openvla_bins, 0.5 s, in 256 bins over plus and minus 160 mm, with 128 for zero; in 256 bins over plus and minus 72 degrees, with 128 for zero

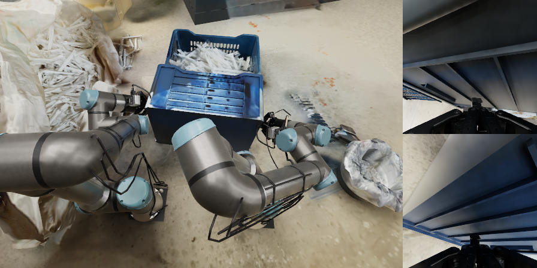R 269 -49 1022, -50 -19 84, -7 -96 -26, 0. L -234 -131 1041, 59 -1 81, 6 100 -3, 0. Camera 1010, 2 -49 -87

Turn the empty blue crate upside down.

129 115 103 120 127 128 0 129 116 104 120 127 128 0
